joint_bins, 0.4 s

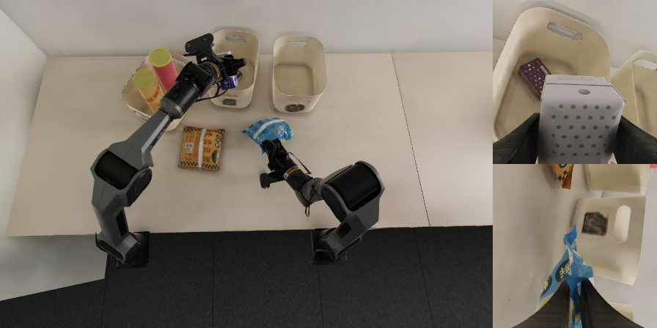R joints 31 104 -14 1 -65 -88, 303 -113 94, 80 47 -36, 33 16 93, 7. L joints -36 117 -108 14 41 -50, 496 14 247, 69 -24 -69, 3 -93 36, 50. Camera -20 -35 919, 30 -1 -95, -2 -100 1

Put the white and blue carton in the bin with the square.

129 135 126 129 130 128 5 131 176 61 125 131 122 120
